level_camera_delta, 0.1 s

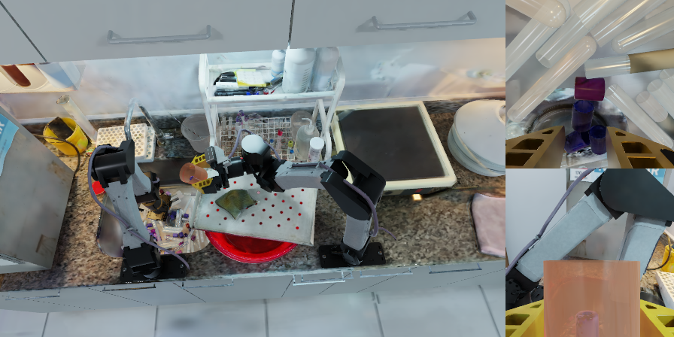R -173 732 383, -97 0 -23, -23 -9 97, 50. L -376 1147 432, 2 99 10, 24 -10 96, 26. Camera 967, -2 88 48, 100 2 0

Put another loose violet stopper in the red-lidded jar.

R500500500500500500480 L503519497498506500499
